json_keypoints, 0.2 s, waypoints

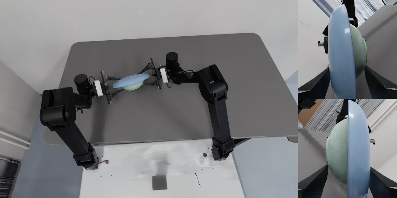R 376 51 145, -31 95 -2, 70 24 67, 57. L 348 153 147, 18 -98 -3, -74 -12 -67, 52. Camera -131 22 843, 48 -1 -88, -6 -100 -2
{"right": {"points": [413.8, -63.4, 147.4, 349.3, 41.2, 119.3, 403.4, 59.9, 170.9]}, "left": {"points": [325.8, 270.9, 150.8, 321.3, 148.7, 123.5, 373.9, 157.1, 171.3]}}

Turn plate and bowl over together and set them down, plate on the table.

{"right": {"points": [416.0, -63.0, 139.6, 353.4, 45.3, 146.0, 420.3, 61.5, 127.4]}, "left": {"points": [329.8, 274.1, 149.2, 327.8, 149.7, 151.8, 389.3, 165.7, 135.5]}}
